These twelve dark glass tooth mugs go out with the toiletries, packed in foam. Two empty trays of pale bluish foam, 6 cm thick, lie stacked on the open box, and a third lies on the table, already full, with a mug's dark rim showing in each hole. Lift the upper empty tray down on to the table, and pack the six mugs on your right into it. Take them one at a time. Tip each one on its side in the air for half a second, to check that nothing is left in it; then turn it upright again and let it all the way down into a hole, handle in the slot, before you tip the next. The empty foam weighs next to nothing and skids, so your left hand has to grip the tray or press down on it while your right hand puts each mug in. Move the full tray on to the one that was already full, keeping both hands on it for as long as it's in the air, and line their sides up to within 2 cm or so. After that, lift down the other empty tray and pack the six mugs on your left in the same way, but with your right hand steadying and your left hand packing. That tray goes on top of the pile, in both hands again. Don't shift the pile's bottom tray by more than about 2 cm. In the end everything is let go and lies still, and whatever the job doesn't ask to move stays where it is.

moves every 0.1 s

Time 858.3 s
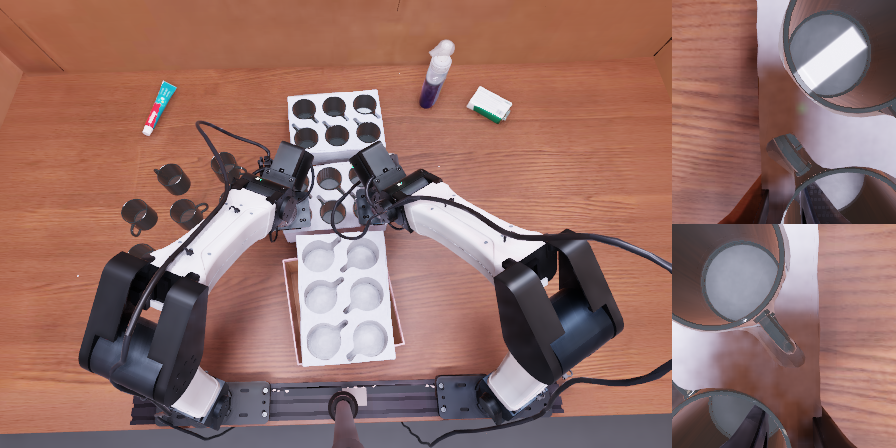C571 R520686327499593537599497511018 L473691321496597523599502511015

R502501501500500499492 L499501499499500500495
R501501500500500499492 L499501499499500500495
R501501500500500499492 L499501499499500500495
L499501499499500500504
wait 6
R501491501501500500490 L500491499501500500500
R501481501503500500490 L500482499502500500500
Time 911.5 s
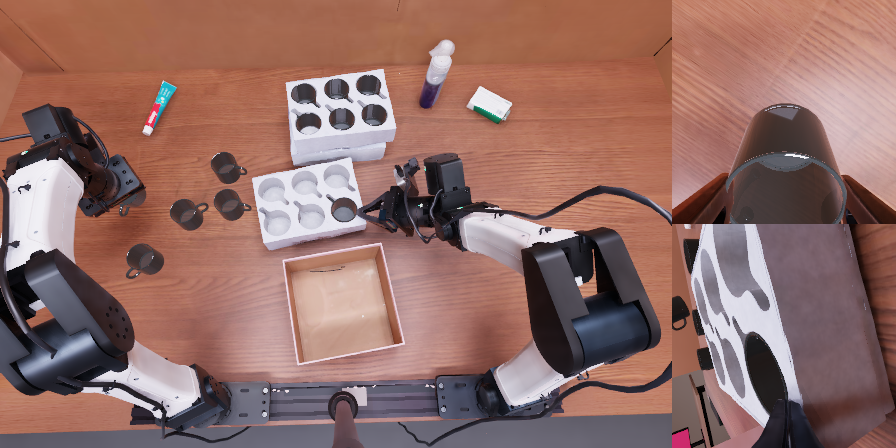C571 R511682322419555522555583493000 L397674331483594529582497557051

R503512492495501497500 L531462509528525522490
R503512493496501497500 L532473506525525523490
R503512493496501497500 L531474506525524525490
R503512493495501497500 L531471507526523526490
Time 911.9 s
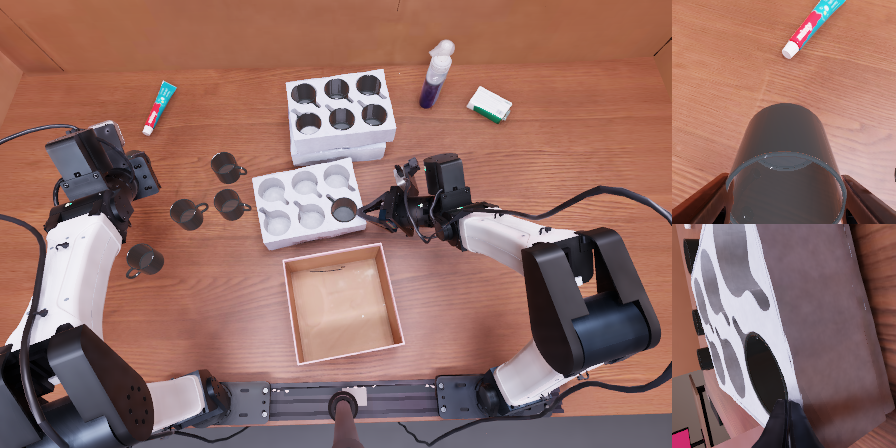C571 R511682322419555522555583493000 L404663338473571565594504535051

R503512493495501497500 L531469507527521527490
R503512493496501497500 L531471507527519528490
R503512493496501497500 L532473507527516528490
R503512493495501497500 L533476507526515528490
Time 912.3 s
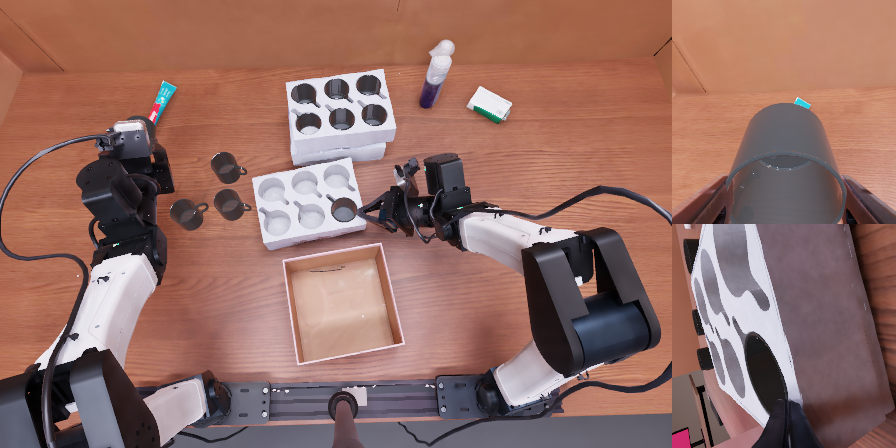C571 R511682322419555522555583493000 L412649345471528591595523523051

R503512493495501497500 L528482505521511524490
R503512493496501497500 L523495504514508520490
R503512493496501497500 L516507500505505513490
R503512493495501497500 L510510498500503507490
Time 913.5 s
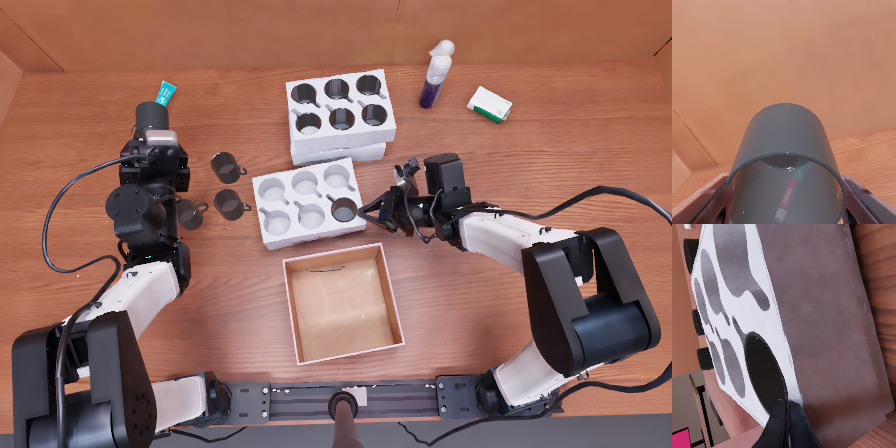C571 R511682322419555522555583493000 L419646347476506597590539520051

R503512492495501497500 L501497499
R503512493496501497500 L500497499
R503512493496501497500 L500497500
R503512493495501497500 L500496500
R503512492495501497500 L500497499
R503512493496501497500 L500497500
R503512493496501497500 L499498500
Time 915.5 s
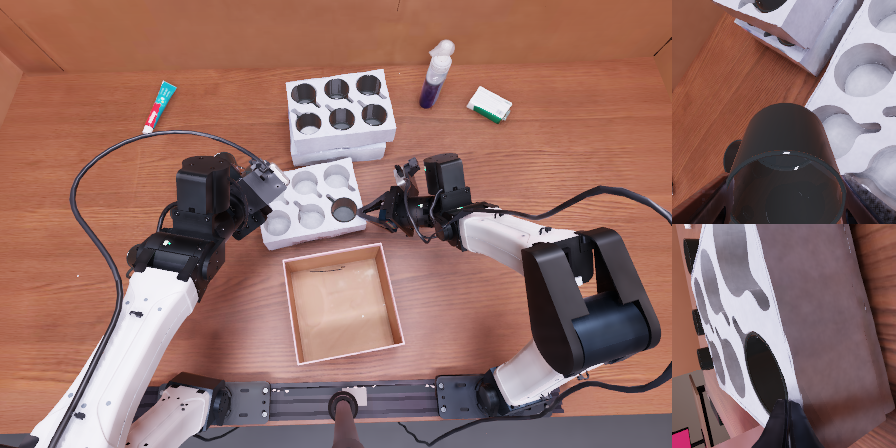C571 R511682322419555521555583493000 L461659325511572568559551437051

R503512493495501497500 L549507490481529518490
R503512493496501497500 L548509490482530518490
R503512493496501497500 L549508490483530517490
R503512493496501497500 L539514494485525514490
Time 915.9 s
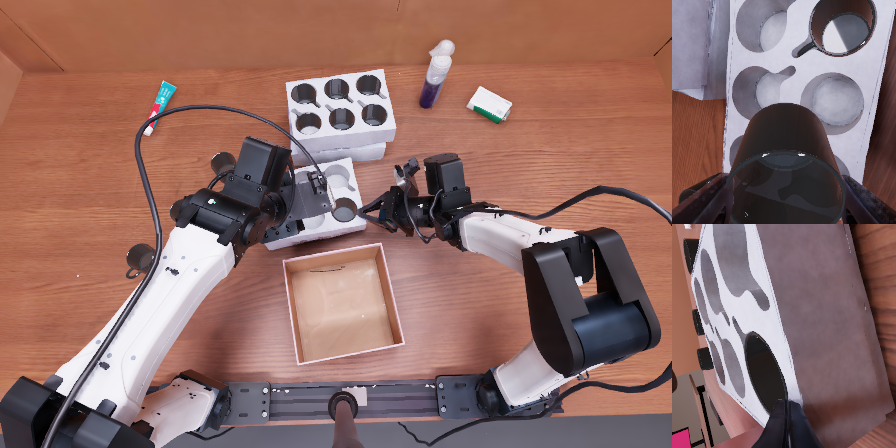C571 R511682322419555521555583493000 L477663317514589544525540412051

R503512493495501497500 L529521498486519512490
R503512493495501497500 L514523502489511509490
R503512493496501497500 L507522503492506506490
R503512493496501497500 L503513504495502503490
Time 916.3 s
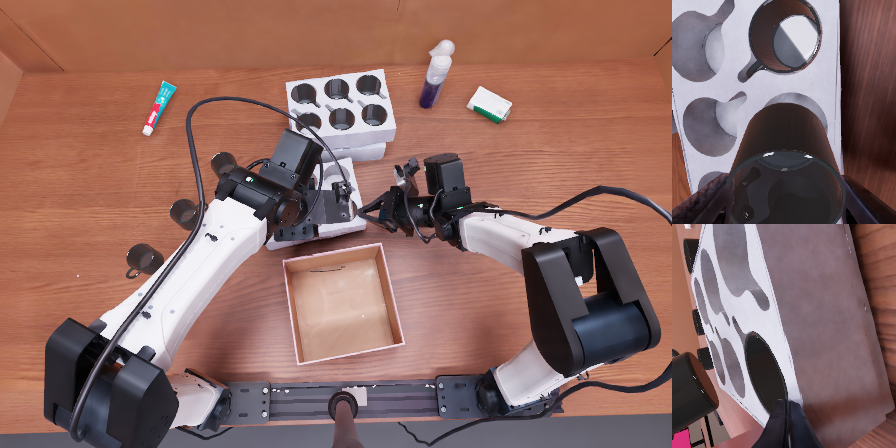C571 R511682322419555521555583493000 L482670316511594533510532406051

R503512493495501497500 L502506504497501502490
R503512493495501497500 L502502504
R503512493496501497500 L502501504
R503512493496501497500 L502502504
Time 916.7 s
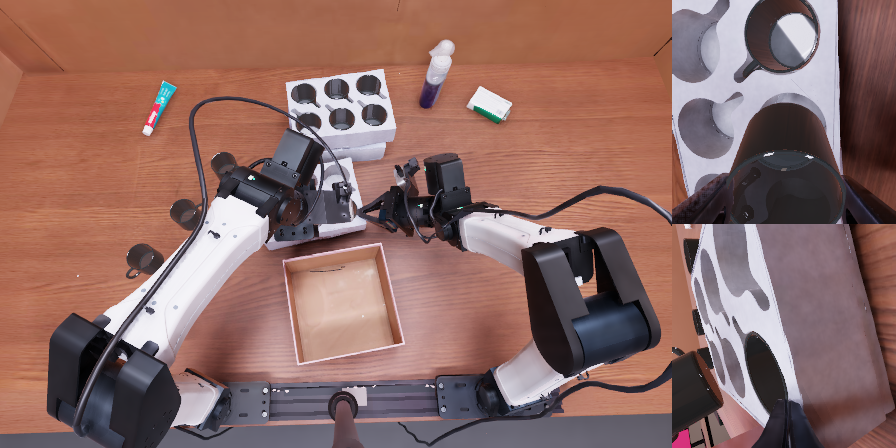C571 R511682322419555521555583493000 L482671316510594531510530405051

R503512493496501497500 L502502504
R503512493495501497500 L502502503
R503512493495501497500 L501501501
R503512493496501497500
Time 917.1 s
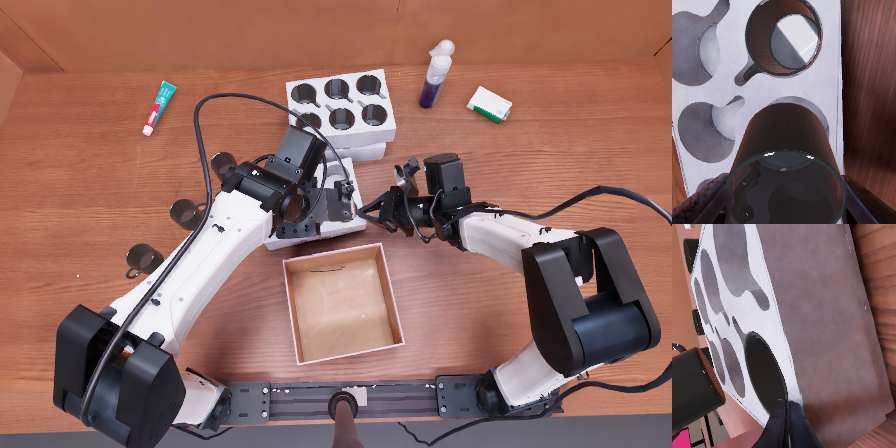C571 R511682322419555521555583493000 L482671317510595530509529405051

R503512493496501497500
R503512493496501497500
R503512493496501497500
R503512493495501497500
R503512493495501497500 L500504500499501501490
R503512493496501497500 L500508500498501502490
R503512493496501497500 L500510500498501502490
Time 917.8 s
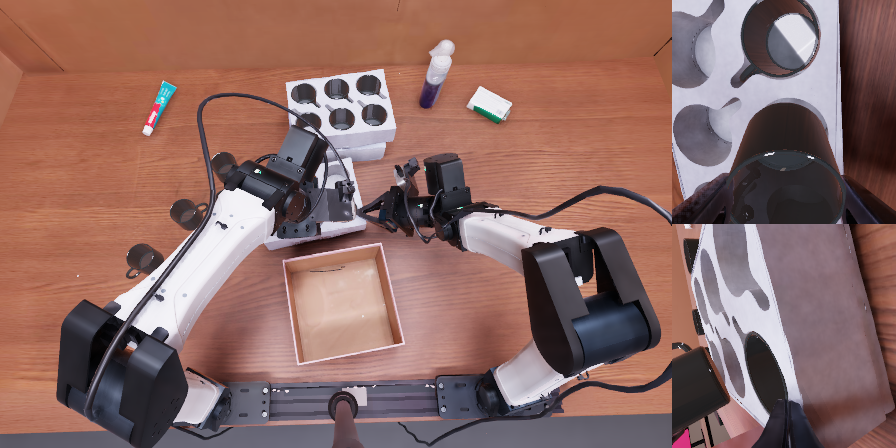C571 R511682322419555521555583493000 L483672317509595529508528404051

R503512493496501497500 L499509500498501502490
R503512493495501497500 L497508500
R503512493496502497500 L496508499498500501490
R503511493496501497500 L496508499
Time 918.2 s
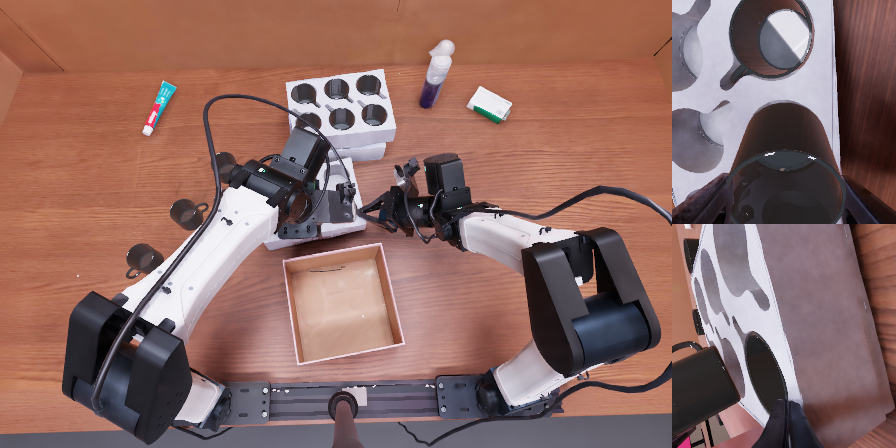C571 R511682322419555522555583494000 L483674317508596527507527404051

R503512493495501497500 L496510498497499502490
R503512493495501497500 L496511498497499502490
R503512493495501497500 L496512499497499502490
R503512493495501497500 L496514498497499502490
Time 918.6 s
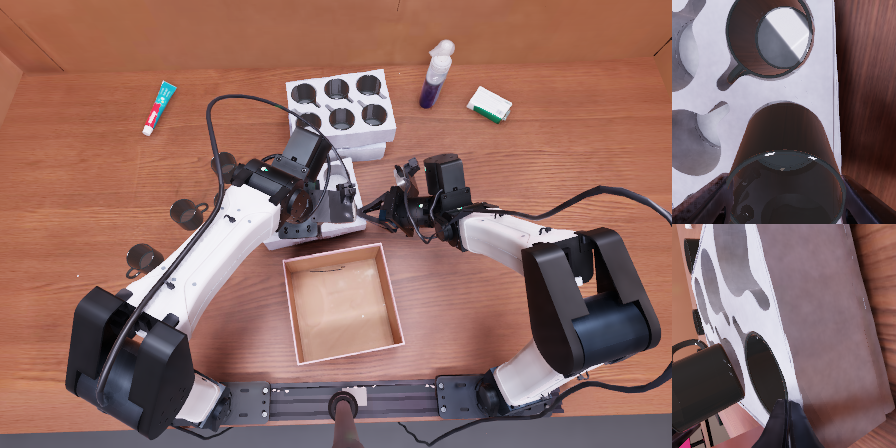C571 R511682321419555522555584494000 L482676317507596526506526404051

R503512493495501497500 L496516497497499502490
R503512493495501497500 L497515498494499504490
R503512493495502497500 L497514498490499506490
R503512493495502497500 L499515502487499507490
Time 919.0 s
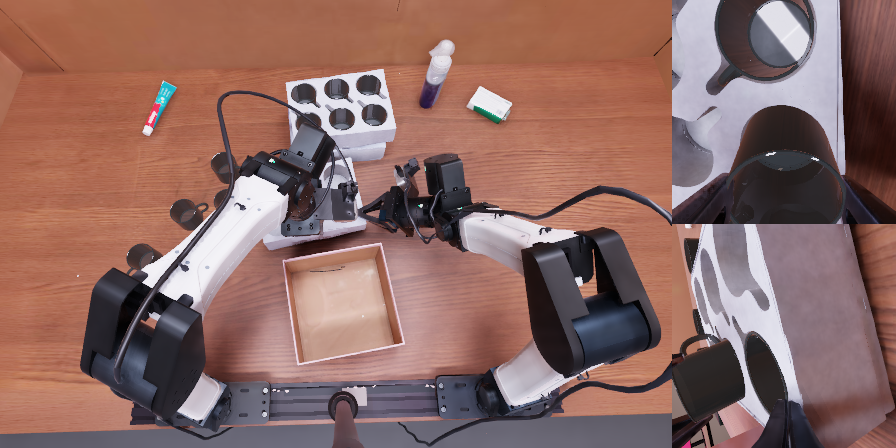C571 R511682321419555522555584494000 L483678318505597522506522403051

R503512493495502497500 L500515504486499507490
R503512493495501497500 L500519505489499506490
R503512493495501497500 L500521505493499504490
R503512493495502497500 L499514503497499502490
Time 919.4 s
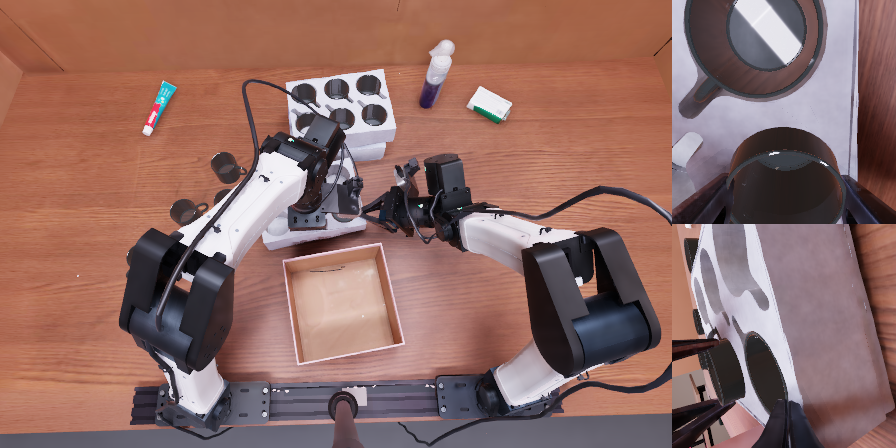C571 R511682321419555522555584494000 L483684319497600508505508400051

R503512493495502497500 L499505501
R503512493495502497500
R503512493495502497500
R503512493495501497500
R503512493495501497500 L498501500
R503512493495502497500 L498501500
R503512493495502497500 L498501500
R503512493495502497500 L498501500
R503512493495502497500
R503512493495502497500
R503512493495501497500
R503512493495501497500
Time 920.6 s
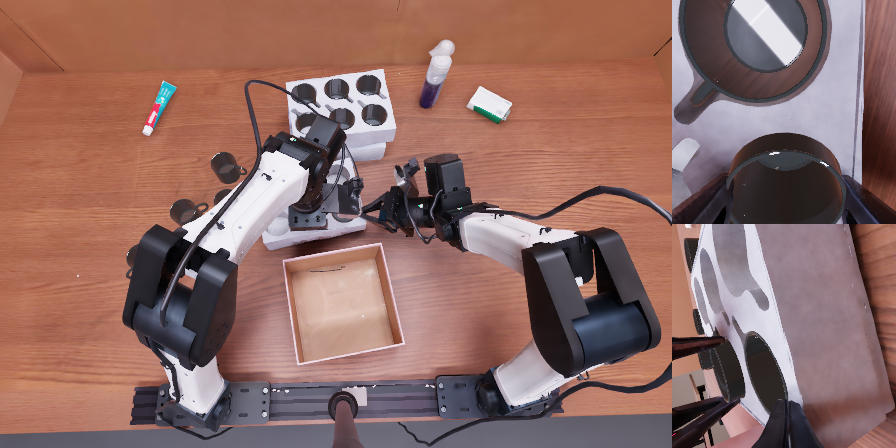C571 R511682321419555522555584494000 L483685319497600508505508400051

R503512493495502497500 L499501499500500500514
R503512493495502497500 L499501499500500500512
R503512493495502497500 L499501498499500500508
R503512493495502497500
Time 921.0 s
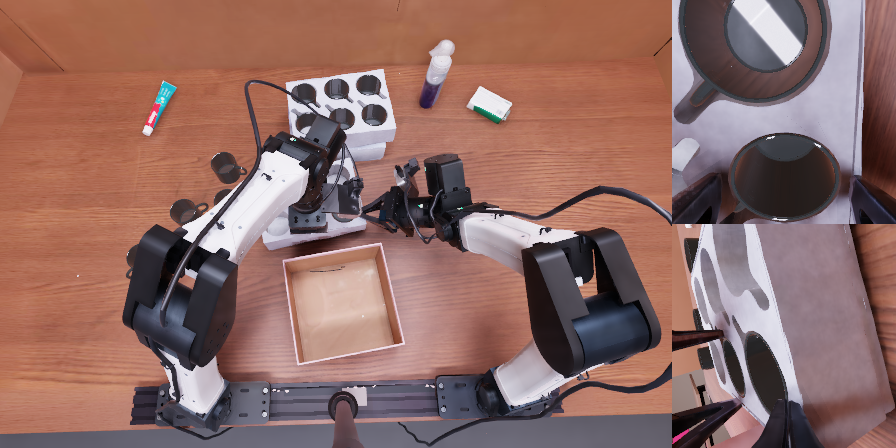C571 R511682321419555521555584494000 L483685319497600508505508400062

R503512493495502497500
R503512493495501497500
R503512493495501497500 L499492499502500499500
R503512493495502497500 L499483500504500498500
R503512493495502497500 L491476505506489496500
R503512493495502497500 L484469511508478495500
R503512493495502497500 L475473516506467494500
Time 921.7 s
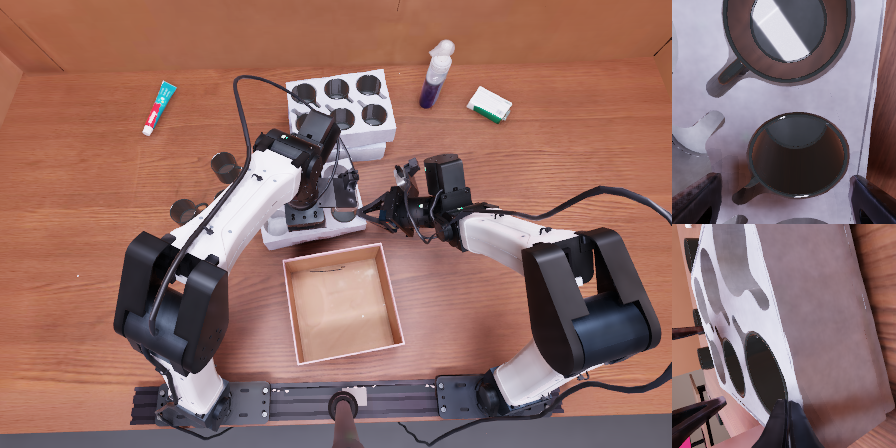C571 R511682321419555521555584494000 L482682320498599510512511401062

R503512493495502497500 L470480518504460495500
R503512493495502497500 L470486520502457495500
R503512493495501497500 L472486523503455494500
R503512493495501497500 L472488525503455494500
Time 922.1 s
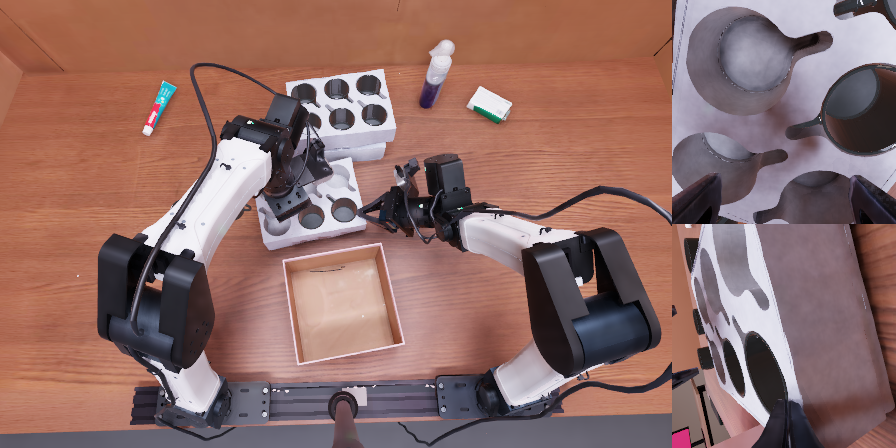C571 R511682321419555521555584494000 L471678326497599511556510418062

R503512493495502497500 L471493524501454495500
R503512493495502497500 L471496523500454495512
R503512493495502497500 L471498523500454495512
R503512493495502497500 L470497523500454495506
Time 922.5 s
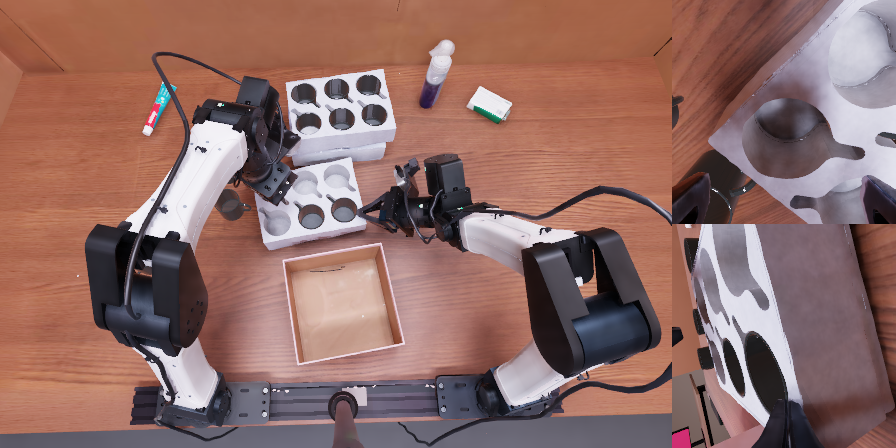C571 R511682321419555521555584494000 L462677332497600508587507451073

R503512493495502497500 L470496524501454494500
R503512493495502497500 L470497524501454494500
R503512493495501497500 L470497523501454494500
R503512493495501497500 L470497523501455495500
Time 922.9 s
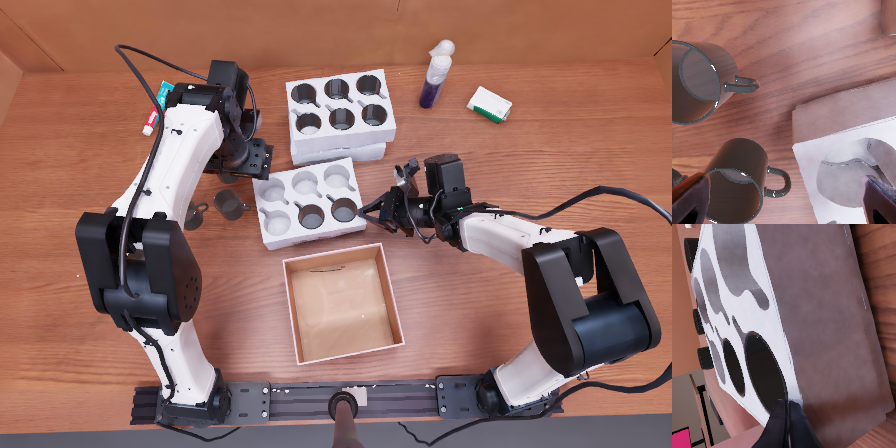C571 R511682321419555521555584494000 L454677338497600507599504490073

R503512493495502497500 L470497523501454495500
R503512493495502497500 L469497523501454495500
R503512493495502497500 L469498523501454494500
R503512493495502497500 L476506518500464496500
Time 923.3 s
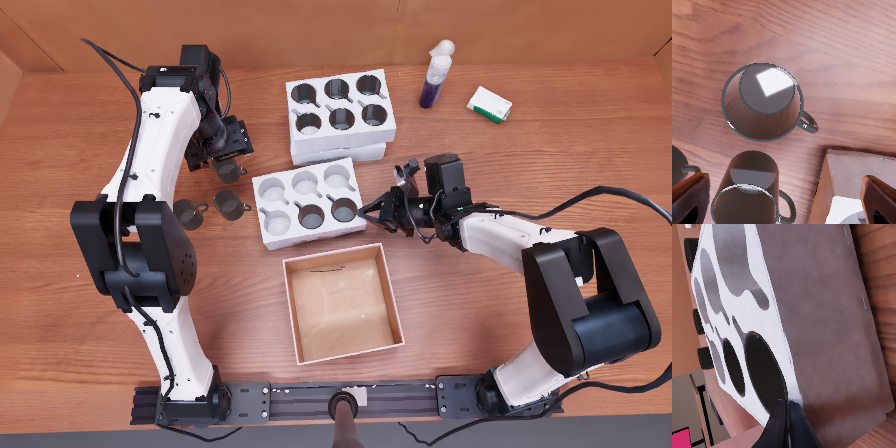C571 R511682321419555521555584494000 L443676346498600505592500540073

R503512493495502497500 L484513513498473497500
R503512493495501497500 L494511507498485498500
R503512493495501497500 L497506505500492498500
R503512493495502497500 L498499505501496499500
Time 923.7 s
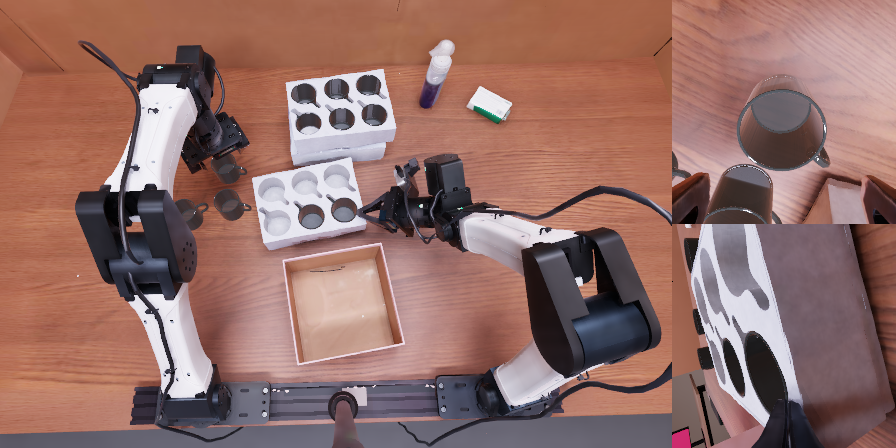C571 R511682321419555521555584494000 L441680348499600502584500554073

R503512493495502497500 L498497504501497499500
R503512493495502497500 L498497504
R503512493495502497500 L498499503
R503512493495502497500 L498500502
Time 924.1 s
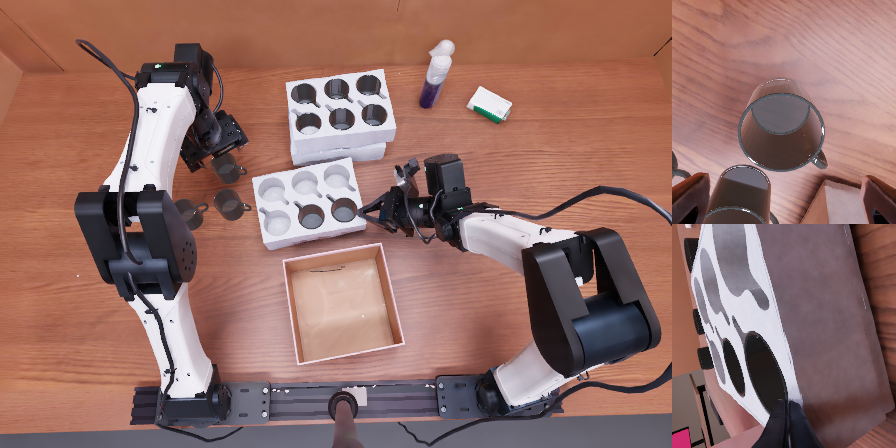C571 R511682321419555521555584494000 L440679348499600503583500555073

R503512493495501497500 L499500502
R503512493495502497500
R503512493495501497500
R503512493495502497500
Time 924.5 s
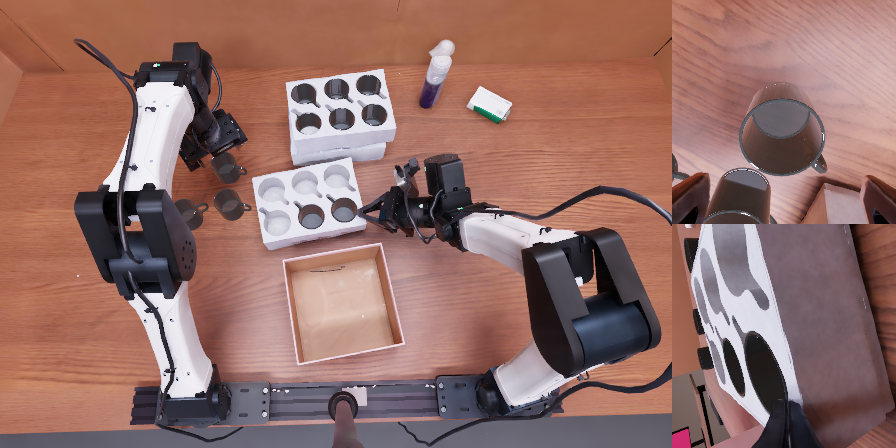C571 R511682321419555521555584494000 L440679349499600503583499556073

R503512493495502497500
R503512493495502497500
R503512493495502497500 L498513503498501500500
R503512493495502497500 L496526506496502500500
R503512493495502497500 L496534504493501500500
R503512493495501497500 L497533501493502500500
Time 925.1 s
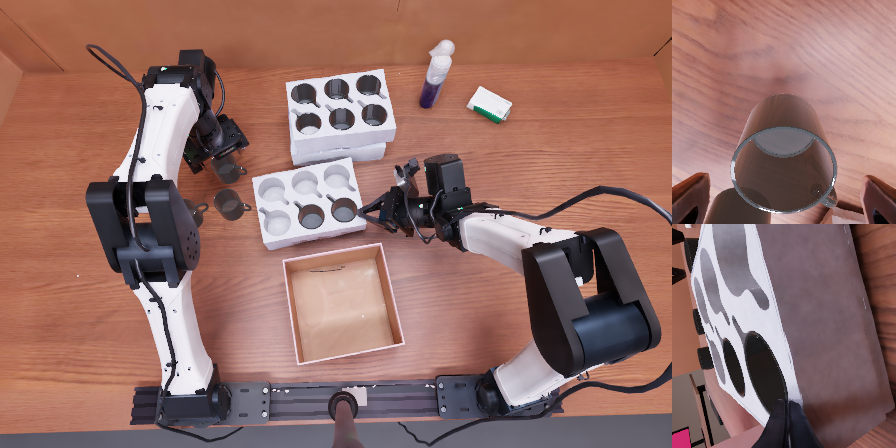C571 R511682321419555521555584494000 L439686350499600498583502556073

R503512493495501497500 L498518500497502500500
R503512493495502497500 L499504501
R503512493495502497500 L499497502
R503512493495502497500 L499497502
R503512493495502497500 L499497502
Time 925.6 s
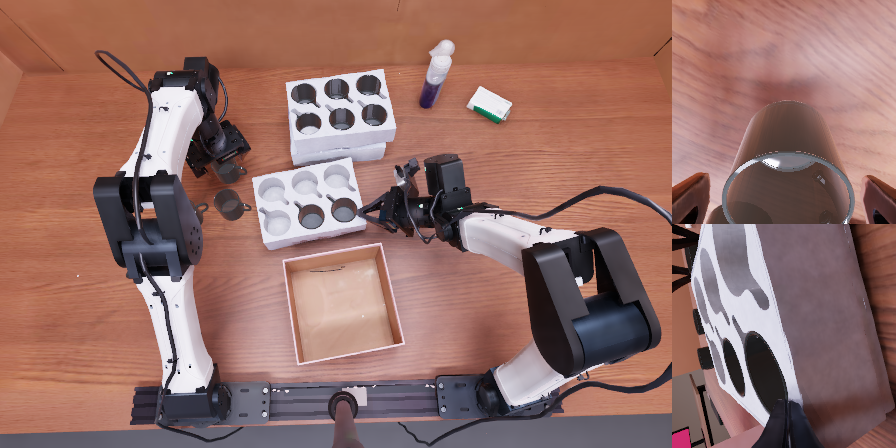C571 R511682321419555521555584494000 L439691349499600494583504556073

R503512493495502497500 L499497502
R503512493495502497500 L499498502
R503512493495501497500 L500497501
R503512493495501497500 L500498500500500500464
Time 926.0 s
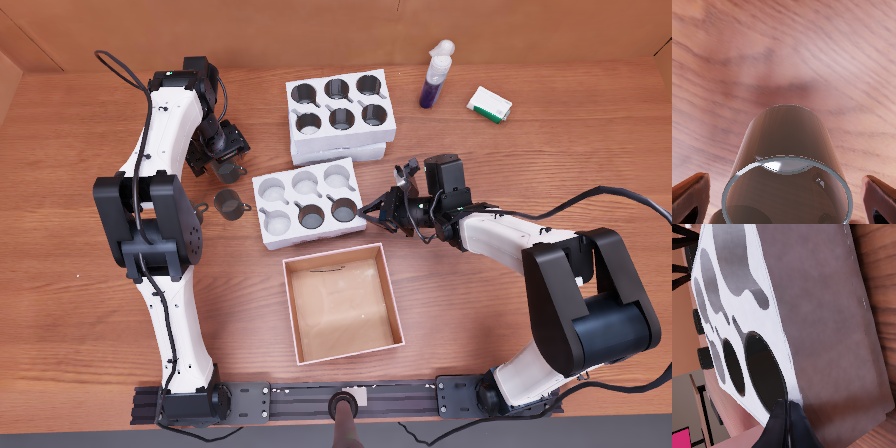C571 R511682321419555521555584494000 L439691350499600495583504555064

R503512493495502497500 L500498500500500500464
R503512493495502497500 L500498500500500500483
R503512493495502497500 L500498500500500500487
R503512493495502497500 L500498500500500500487
R503512493495502497500 L500498500500500500487
R503512493495501497500 L500486501504500500490
R503512493495501497500 L500474501507500500490
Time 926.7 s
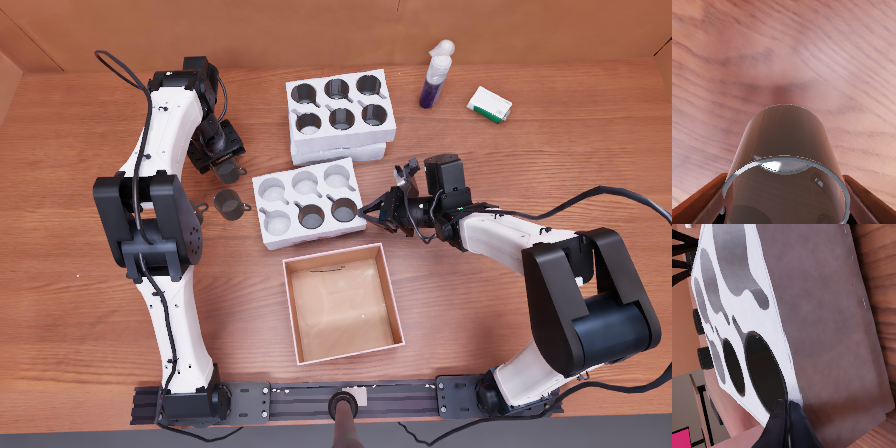C571 R511682321419555521555584494000 L439690350499600495584503555051

R503512493495502497500 L504456499518501501490
R503512493495502497500 L508441498530502501490
R503512493495502497500 L513439492536503501490
R503512493495501497500 L517447487536504501490
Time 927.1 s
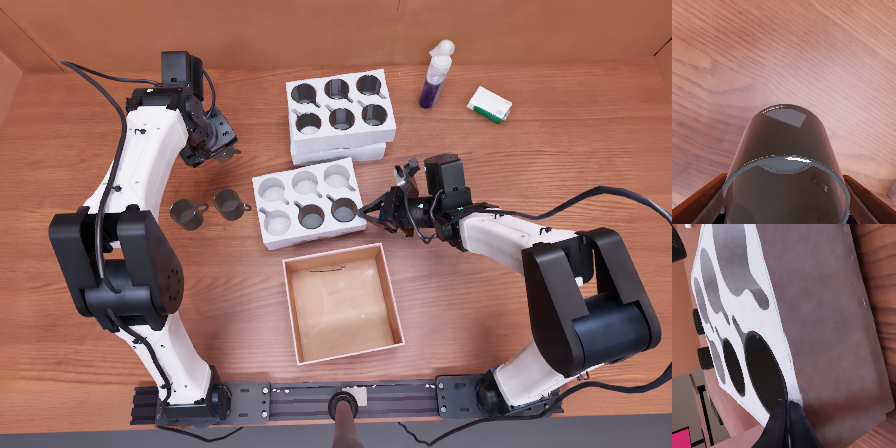C571 R511682321419554521555584494000 L439673354498594533584483552051

R503512493495502497500 L522464483534505501490
R503512493495502497500 L525477481531506500490
R503512493495502497500 L524481480531506500490
R503512493495502497500 L522479481532506499490
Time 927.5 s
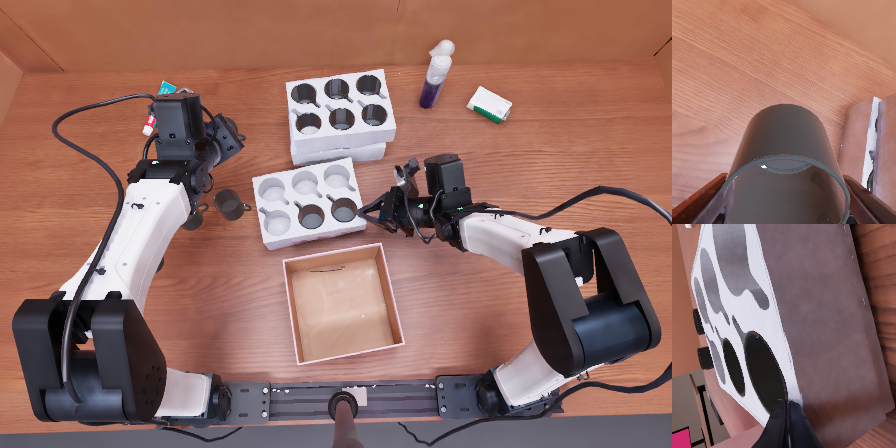C571 R511682321419554521555584494000 L445661353501570572586463535051

R503512493495502497500 L523477481532506499490
R503512493495502497500 L523479481532506499490
R503512493495501497500 L524481482532506499490
R503512493495502497500 L523484482531506498490
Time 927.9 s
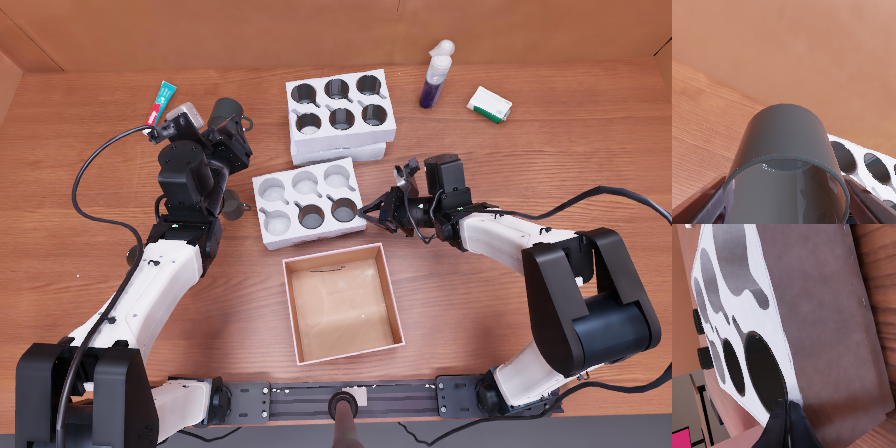C571 R511682321419554521555584494000 L451647351506529596586450510051

R503512493495502497500 L519490484524506499490
R503512493495502497500 L516497486518505499490
R503512493495501497500 L512509491507504500490
R503512493495501497500 L511519494499503500490
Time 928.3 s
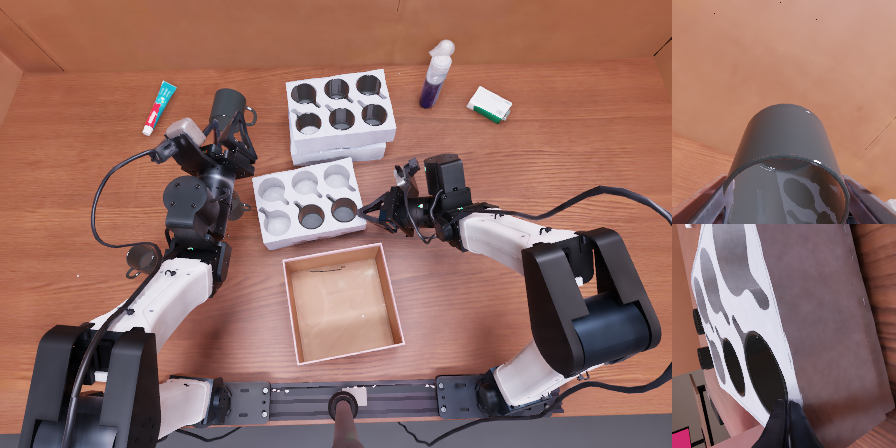C571 R511682321419554521555584494000 L454640349509505599585448495051

R503512493495502497500 L508518495496502501490
R503512493495502497500 L508513495498502501490
R503512493495502496500 L507513495498502501490
R503512493495502497500 L506513495497502501490
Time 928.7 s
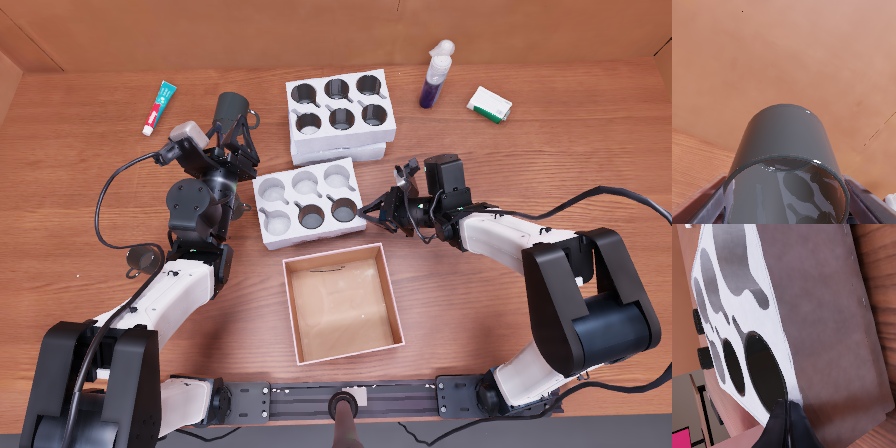C571 R511682321419554521555584494000 L455642348510505599585448494051

R503511493495501497500 L505512497497501500490
R503511493495501497500 L503507498
R503511493495501497500 L502505499
R503512494495502497500
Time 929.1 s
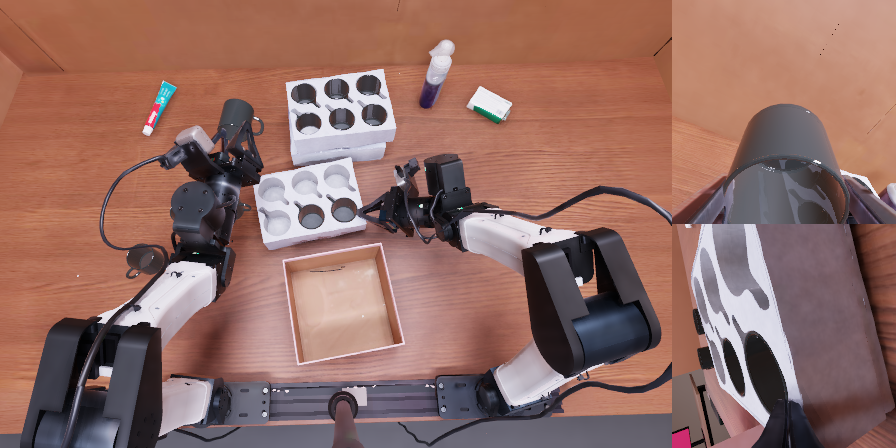C571 R511682321419554521555584494000 L456644348511508599585448494051

R503512494496502497500
R503512493495502497500
R503512493495502496500
R503512493495501497500
R503511493495501497500
R503511493495501497500 L509504499493503501490
R503512494495502496500 L518508498485505502490
R503512494495502496500 L533504497478508504490
